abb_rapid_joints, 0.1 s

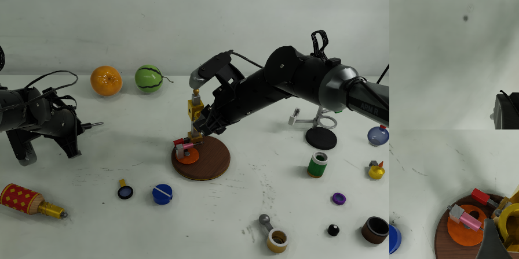R joints 22 130 -108 33 41 -51, 506 -2 108, 38 54 -75, 82 -57 0, 30. L joints -1 122 -83 -12 13 -104, 549 273 50, 65 -6 -75, 71 41 58, 12. Camera 18 28 527, 74 -2 -67, -1 -100 1
T_ROB_R: MoveAbsJ [22.3,130.4,-107.7,32.7,40.7,-51.4], vmax, fine, tool0;
T_ROB_R: g_MoveTo 29.8;
T_ROB_L: MoveAbsJ [-1.3,121.7,-82.9,-12.2,13.4,-103.5], vmax, fine, tool0;
T_ROB_L: g_MoveTo 12.4;

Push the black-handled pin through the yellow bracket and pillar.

T_ROB_R: g_MoveTo 0.0;
T_ROB_L: MoveAbsJ [-5.2,117.5,-76.7,-8.7,-2.6,-101.5], vmax, fine, tool0;
T_ROB_L: g_MoveTo 0.0;
